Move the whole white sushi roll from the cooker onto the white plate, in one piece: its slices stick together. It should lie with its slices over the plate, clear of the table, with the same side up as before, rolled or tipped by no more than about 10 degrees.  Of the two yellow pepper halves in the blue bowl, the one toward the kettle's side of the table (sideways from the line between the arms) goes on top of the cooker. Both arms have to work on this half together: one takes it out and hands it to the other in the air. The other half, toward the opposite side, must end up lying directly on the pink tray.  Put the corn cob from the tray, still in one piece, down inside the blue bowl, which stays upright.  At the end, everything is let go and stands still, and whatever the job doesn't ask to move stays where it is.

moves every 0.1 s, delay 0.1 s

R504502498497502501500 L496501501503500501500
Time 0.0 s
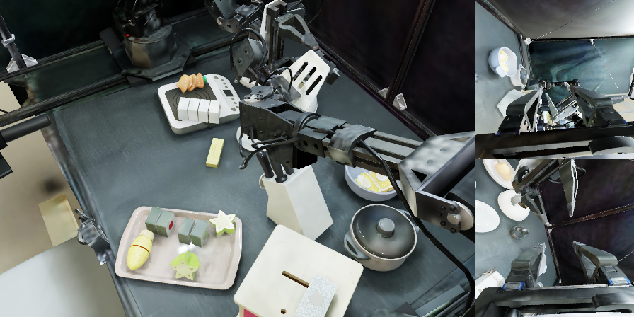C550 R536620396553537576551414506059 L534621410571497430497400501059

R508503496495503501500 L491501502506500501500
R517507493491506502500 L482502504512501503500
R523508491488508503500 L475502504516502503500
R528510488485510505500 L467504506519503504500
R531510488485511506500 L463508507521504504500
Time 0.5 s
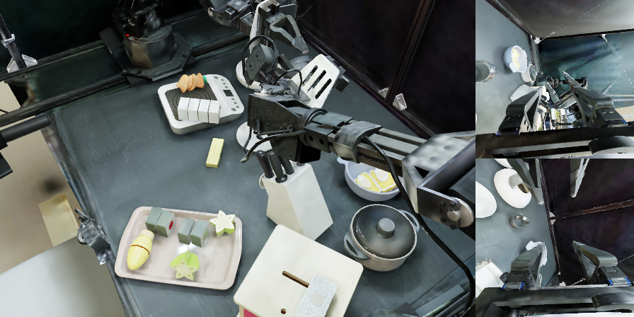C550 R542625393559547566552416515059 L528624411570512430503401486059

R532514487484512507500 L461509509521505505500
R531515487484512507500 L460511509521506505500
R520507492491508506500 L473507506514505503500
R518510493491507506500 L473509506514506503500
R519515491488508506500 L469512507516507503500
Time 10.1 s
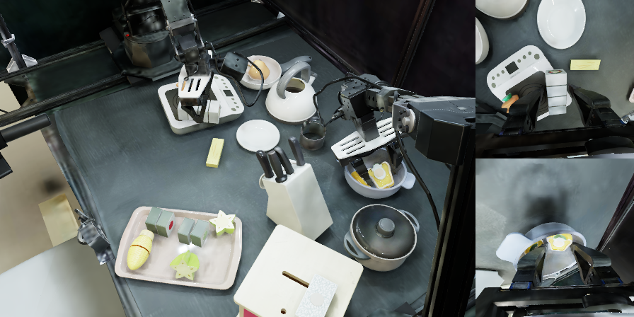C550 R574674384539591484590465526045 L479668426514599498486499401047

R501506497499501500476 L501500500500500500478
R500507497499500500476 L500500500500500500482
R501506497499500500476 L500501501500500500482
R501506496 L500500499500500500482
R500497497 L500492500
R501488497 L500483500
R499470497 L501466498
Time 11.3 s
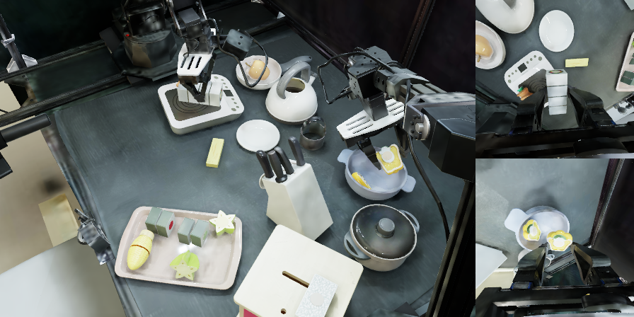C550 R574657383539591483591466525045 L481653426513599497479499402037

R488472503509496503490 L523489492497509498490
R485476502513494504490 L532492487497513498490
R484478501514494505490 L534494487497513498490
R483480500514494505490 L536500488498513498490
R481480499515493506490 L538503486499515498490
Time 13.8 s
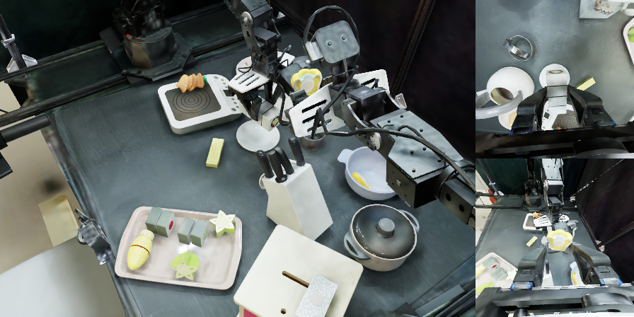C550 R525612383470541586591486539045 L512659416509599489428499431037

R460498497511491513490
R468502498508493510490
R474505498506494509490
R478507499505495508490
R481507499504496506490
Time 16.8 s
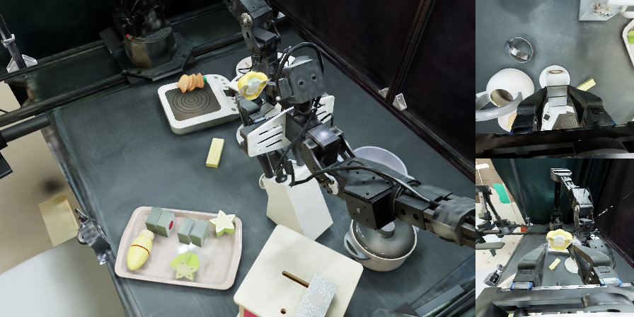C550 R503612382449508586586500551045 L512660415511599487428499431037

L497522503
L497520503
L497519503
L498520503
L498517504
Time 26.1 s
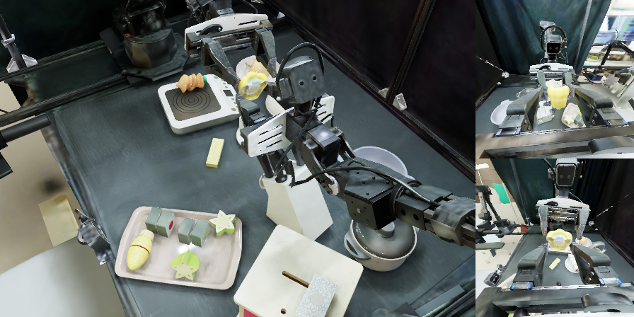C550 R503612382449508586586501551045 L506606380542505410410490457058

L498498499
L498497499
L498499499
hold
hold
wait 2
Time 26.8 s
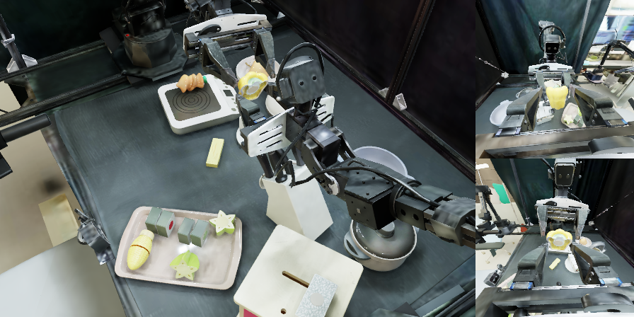C550 R503612382449508586586501551045 L506606380542505409410491458058

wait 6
L500499501500500500469
L500499501500500500469
L501500501500500500481
L501499501499499501481
L501500501500499501481
hold
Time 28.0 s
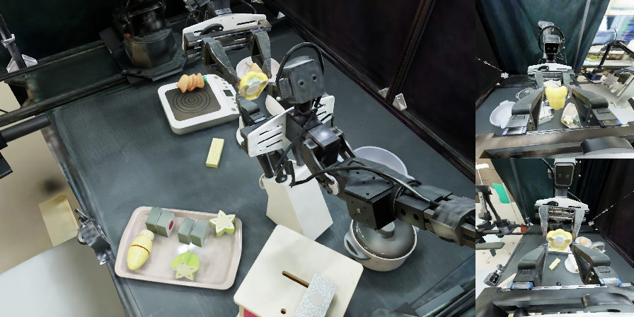C550 R503612382449508586586500551045 L505605380542505409410491458048

hold
hold
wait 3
R500501500500500500514
R500500500500500500509
R500501500500500500507
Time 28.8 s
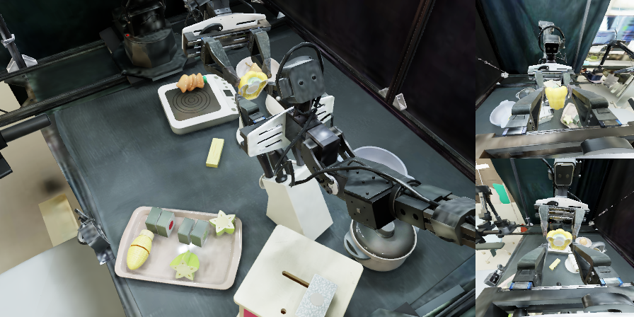C550 R503612382449508586586500551054 L505605380542505409410490458048

hold
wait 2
R505500492 L496500508
R510499484 L493499516
R518503485497502495500 L488506524505499501490
R523508489495504490500 L484512528510497502490
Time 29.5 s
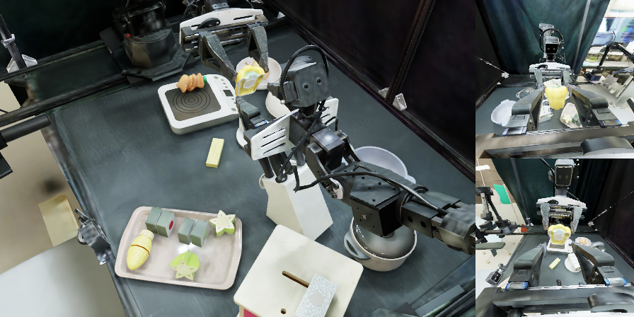C550 R505611380449508585586500551054 L504604383542505409410490458047

R527511496494505486500 L481521531514496504490
R530514501492506485500 L477526530517497505490
R527512503493505487500 L478525523515498505490
R526510503493505488500 L478528523515499505490
R527508504493505487500 L477532525516500506490
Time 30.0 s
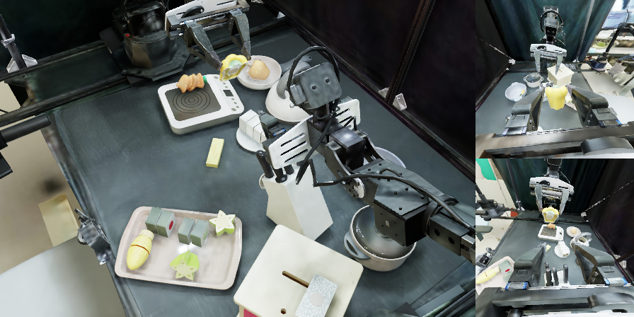C550 R514616377456525586587487548054 L497610396547523415413494451047

R526508504493505488500 L477531525516500506490
R527509504492504488500 L477532525517501506490
R529510505491504488500 L477535526517501507490
R528510504491504489500 L479534524516501507490
R529510504490504491500 L479536524516502508490
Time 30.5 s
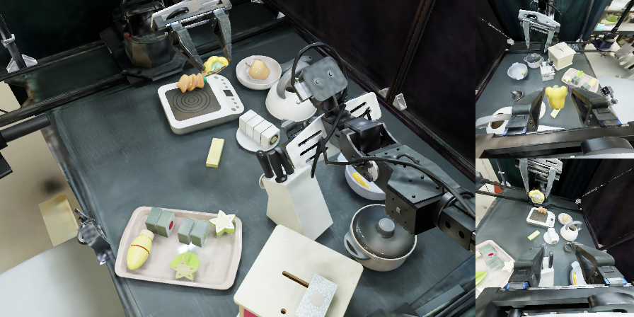C550 R525621378468543584585474546054 L489620407545544422414497449047

R530512504488505491500 L479537524518502508490
R526512504488505492500 L482534521516502507490
R529514504487504491500 L481535520517502508490
R532516504485503490500 L481538521519503509490
R526513503488503493500 L485531516515503507490
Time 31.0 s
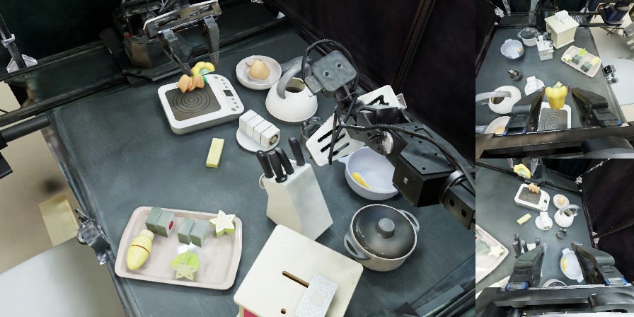C550 R536627379479561576582470548054 L482631416538564434414499450047

R525515503486503494500 L486532516516503508490
R527517503483502493500 L485536517519503509490
R533521503480501493500 L484540518522502511490
R534522502479501494500 L486538516522502511490
R532522502478500496500 L487535513522503512490
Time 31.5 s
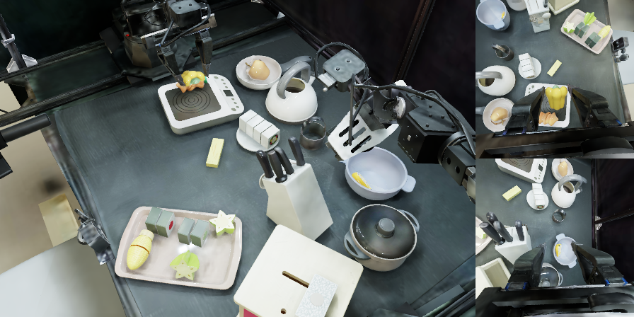C550 R548635380488580558579472555054 L476644424527583451413500451047

R530522501477499497500 L489533511522503512490
R527522501477498498500 L491529509520502511490
R526521500478498500500 L494527508518501510490
R523522500478497502500 L495521506515501508490
R522521499478496503500 L496516504512501507490
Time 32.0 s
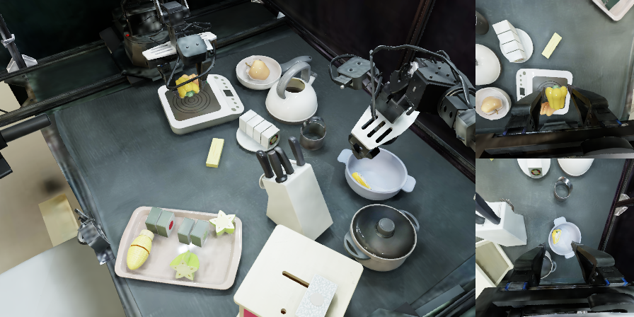C550 R559646380490596527575490565054 L472656428512596476411500454047

R514513499486498502500 L498510502507501504490
R511511499488498503500 L499506502504501502490
R509511500488496504500 L500504502
R510511499487496504500 L500504502
R510508499489497504500 L500504502
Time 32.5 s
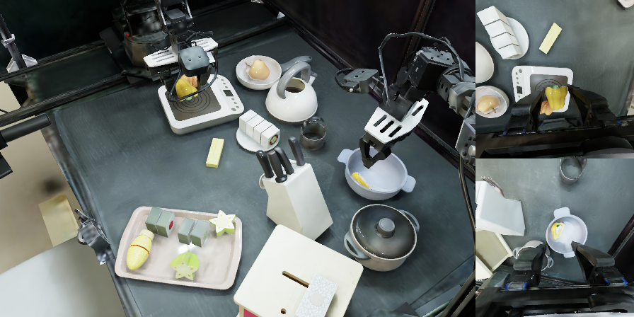C550 R564654380485599503571508570054 L471658429508598483411499454047

R508506499491498504500 L501503501
R506505499492498504500 L500503501
R506504499493498504500
R505502499495499503500
R505501499495499503500
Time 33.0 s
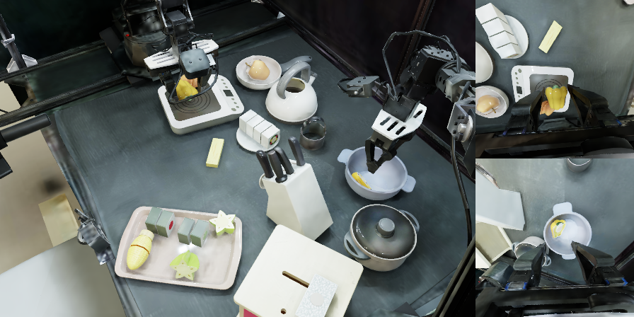C550 R566659380481598489566521572054 L471659429508598484411500455048

R504502499495498503500
R504501499496499503500
R503498499
R503495500
R503494500
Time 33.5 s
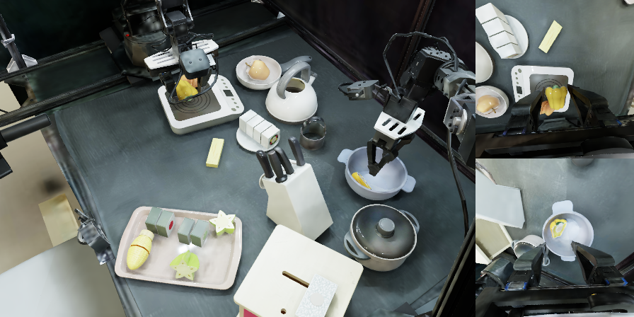C550 R567661380479596483564527572054 L471659429508598484411500455048

R503494499
R503494499
R502495500
R501496499
R500496500
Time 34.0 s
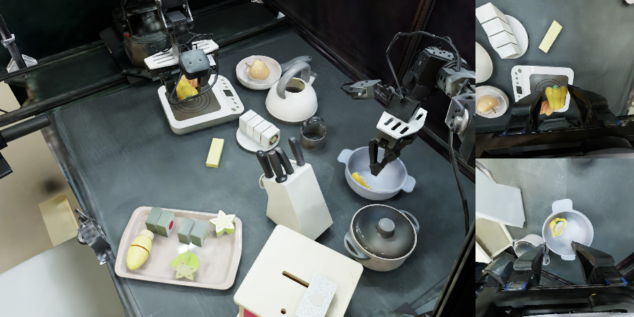C550 R568661380478596482564528571054 L471659429508598484411500455048

R500497500
R500498500
hold
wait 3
R498508500498503500500 L499507497500501500490
R496515500497507500500 L498514494499502500490
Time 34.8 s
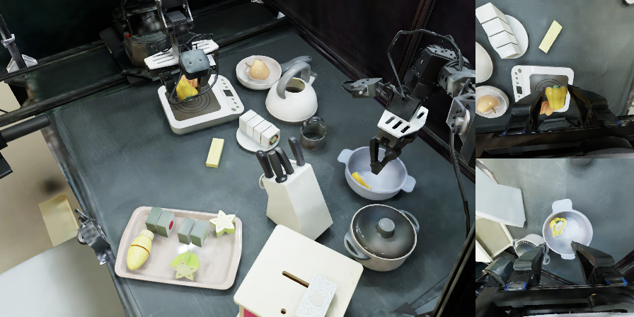C550 R568660380478596483564528571054 L472660429508598484411500455048

R495522500495510500500 L497520495
R493527498493510501500 L496522497
R491528497494506501500 L495522500
R490526497496503501500 L496521502
R491519497 L496514502
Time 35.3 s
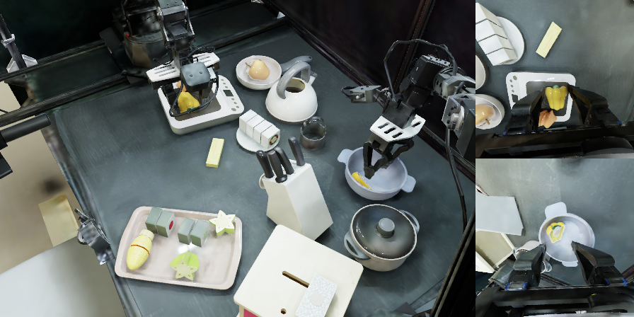C550 R567666381475595482572530562054 L472666426508598483410500456048

R490517497 L496509503
R490517496 L496505503
R491515497 L496504504
R492514497 L496504504
R493515497 L496504504
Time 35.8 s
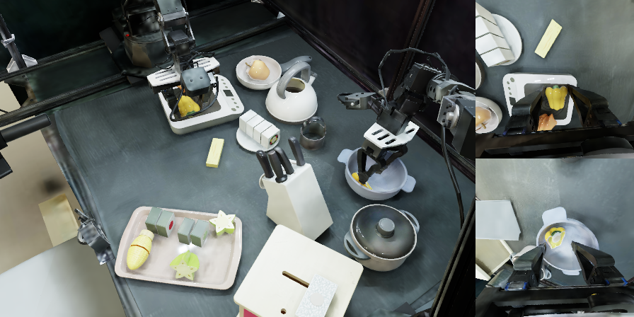C550 R565670382475595483572530562054 L472669426508598483410500456048

R494515497 L497503502
R494514498 L498502502
R494513497
R494512498
R495510497
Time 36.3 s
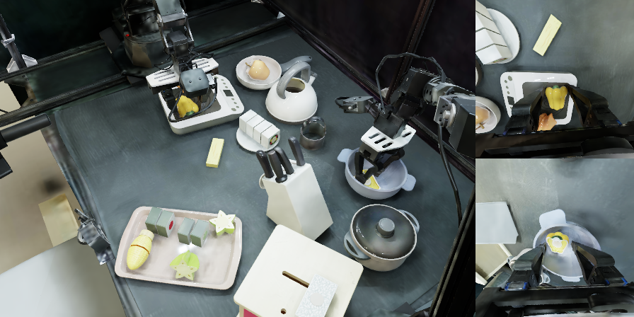C550 R565673382475595482572531562054 L471669427507598484410500456048

R494508497
R495507497
R495506497
R495506497
R496505497
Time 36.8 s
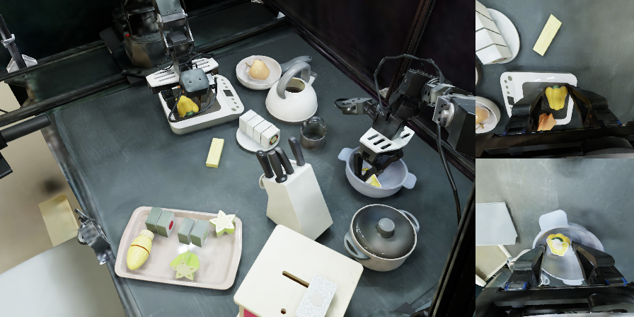C550 R564674382475595482572531562053 L471669427507598484410500456048

R497504498
R497504498
R497504497
R498503498
R497504498
R498504498
R498503498
R498503498
R498503498
R498503498
R498504498
R498504498
R497503498
R497503498499499500470 L500500500500501500514
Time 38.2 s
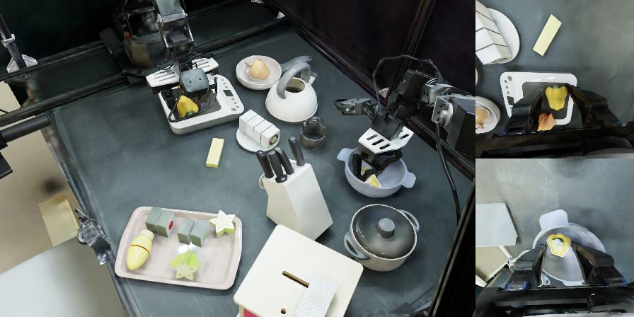C550 R564675382475595481573531561052 L471669427507598484410499456047

R498504498499499500470 L500500500500501500512
R498502498499499500476 L500500500501501500510
R499502498499500500476
R498502498499500500476
R499501499
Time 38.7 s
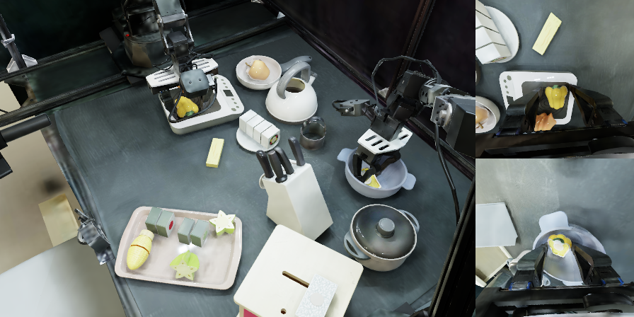C550 R564675382475595481572531561047 L471670427507599484410499456058

R498501499
R499492499 L500490499
R499483499 L500481500
R502464502 L500466500
R507447506 L499457501
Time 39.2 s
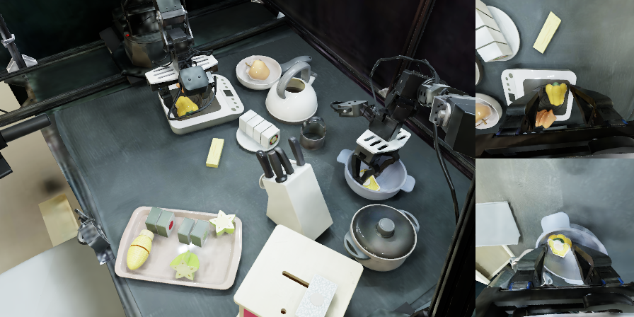C550 R563673380475594477572534561047 L470665428507599486410500457058

R505432508504502498490 L497454488497504499500
R503426507505504497490 L494455474496508499500
R492437502507508495490 L492469463496510499500
R481451496507510494490 L492481459497510499500
R473460493508511493490 L493490458497510500500
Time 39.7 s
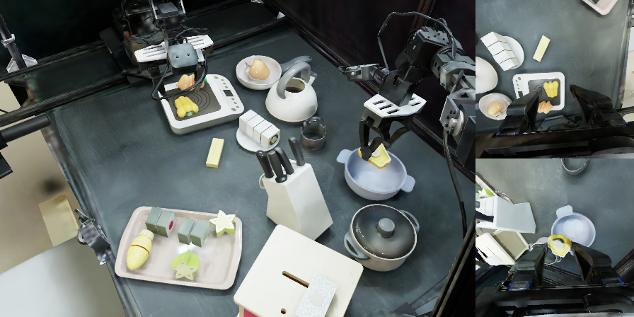C550 R561651381477595481577530556047 L469651421506598482406500465058

R481473494506507495490 L495493470498507500500
R481475492506507496490 L495495470497506500500
R479476489506509496490 L495495465497506500500
R473471486507511495490 L494495459497508500500
R479478490506507497490 L495494468497506500500
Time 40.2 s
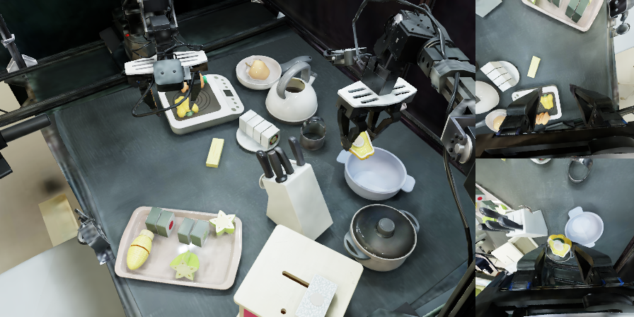C550 R550640377483598490587520546047 L466650407504598480403499477058

R479480488506507498490 L495496469497505500500
R478481485506509498490 L494496465497506500500
R471478482507510498490 L492496459496507500500
R478483487506507498490 L494496469497505500500
R479486485505506499490 L495497469496504500500
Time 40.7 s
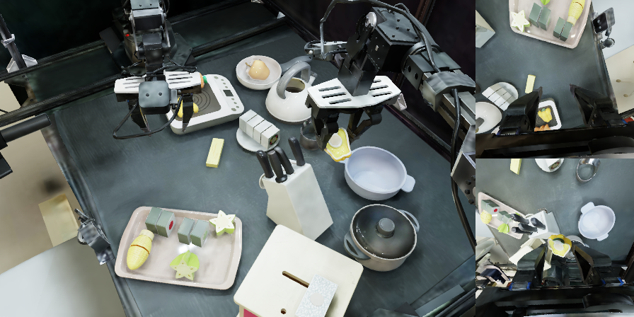C550 R538633370486599498593513535047 L463650393502597478401499486058

R478486483505508500490 L495497465496505500500
R472485479505509500490 L493496459495506499500
R479487485505506500490 L494496468496505499500
R480490483504506500490 L493496468495505500500
R478491480504508501490 L495497465495505500500
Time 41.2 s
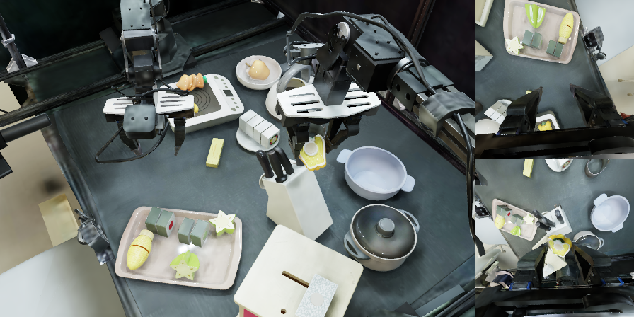C550 R527629362487599504596511525047 L461652380500597475400499494058

R473491475504508502490 L493499459495505500500
R480493483504505502490 L494497468496504500500
R481496482503506501490 L495497469495504500500
R480498479502508501490 L493499465495505500500
R475498473502508502490 L493501460495505500500
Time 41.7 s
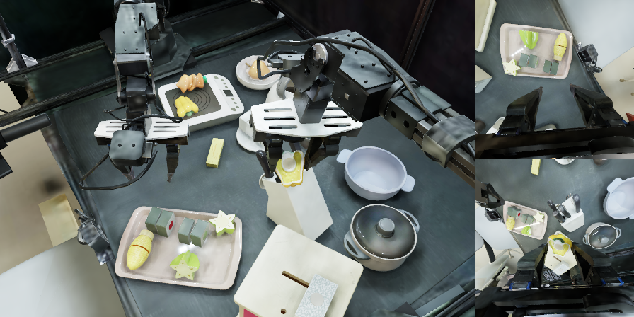C550 R517627352486599508598513514047 L459654366499596472400499501058

R481498481502505502490 L493498469495504500500
R484501481501506501490 L494498473495504500492
R483504478500509501490 L496501472495504500492
R478507471500509501490 L495503468495505500495
R484504479501506501490 L495498475496504500500
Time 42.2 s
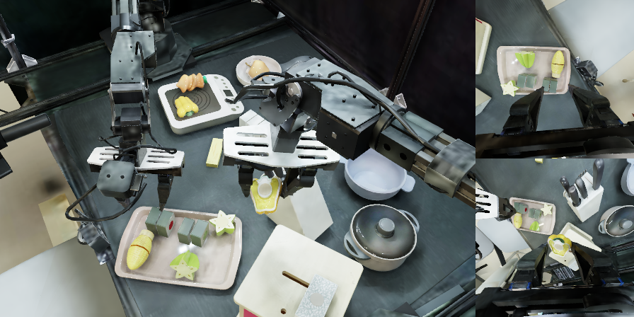C550 R507629341486599509599514502047 L457659354497595469400499508051

R488507483501506500490 L496496482496502500500
R492508485500507500490 L496495486497502500500
R491508484500507500490 L497494487497502500500
R493507486500506500490 L498493489497502500500
R495505490500505500490 L498491490496501500500
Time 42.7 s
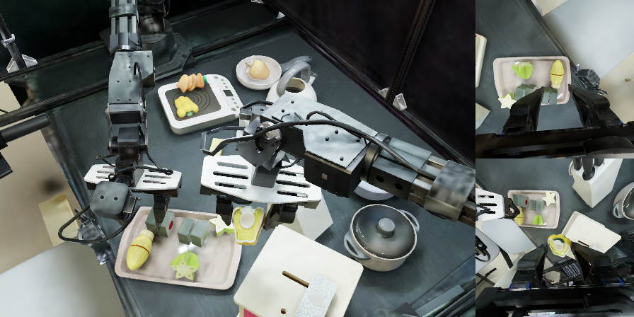C550 R501633331486599509599514491047 L456663348496595469401500512051

R497504495500503499490 L498491492497501500500
R498503498501503499490 L498488493496501500500
R498503498 L499487495496500500500
R498505497500503499490 L499487496497500500500
R498505497 L499487496497500500500
